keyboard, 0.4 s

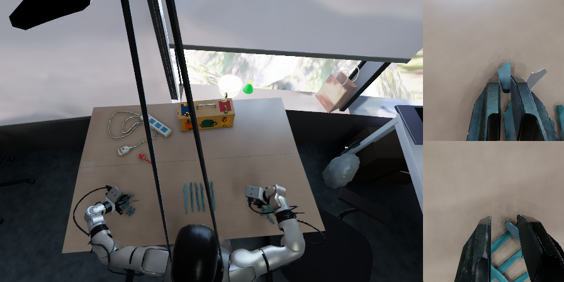R 212 963 204, -34 94 3, 24 6 97, 23. L -390 992 227, 44 70 56, 80 -2 -61, 9. Camera 1021, 1 88 47, 100 -1 0

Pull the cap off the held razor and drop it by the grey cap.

R> d70 r5 s10 i4 q27 l13 L> x9
